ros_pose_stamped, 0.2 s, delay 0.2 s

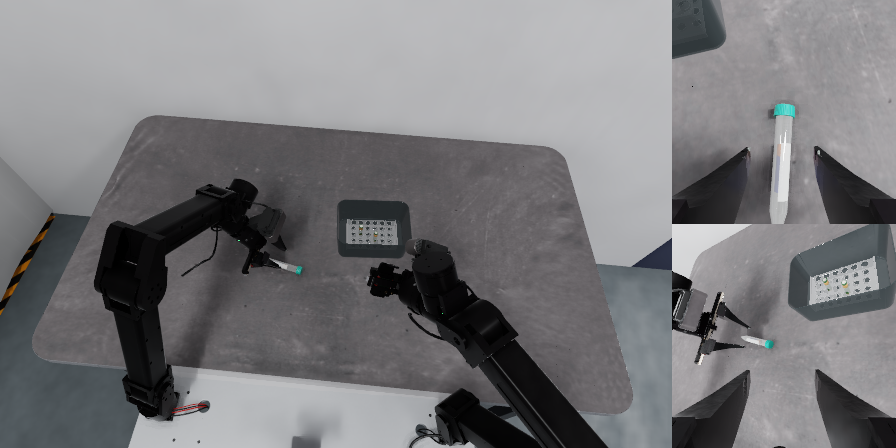R 234 -134 226, 61 47 -63, 11 -84 -53, 50. L 343 102 58, -8 -58 -81, -98 18 -3, 47. Camera -113 -47 942, 54 2 -84, 7 -100 3
right_pose: {position: {x: 0.2344, y: -0.1343, z: 0.2261}, orientation: {x: -0.902, y: 0.041, z: -0.328, w: 0.277}}
right_gripper: {position: 0.0502}
left_pose: {position: {x: 0.3426, y: 0.1024, z: 0.0582}, orientation: {x: 0.604, y: -0.734, z: 0.211, w: 0.228}}
left_gripper: {position: 0.0471}

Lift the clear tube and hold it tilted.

right_pose: {position: {x: 0.2338, y: -0.1311, z: 0.2254}, orientation: {x: -0.905, y: 0.040, z: -0.317, w: 0.280}}
right_gripper: {position: 0.0497}
left_pose: {position: {x: 0.3399, y: 0.0989, z: 0.0512}, orientation: {x: 0.595, y: -0.745, z: 0.193, w: 0.233}}
left_gripper: {position: 0.0458}
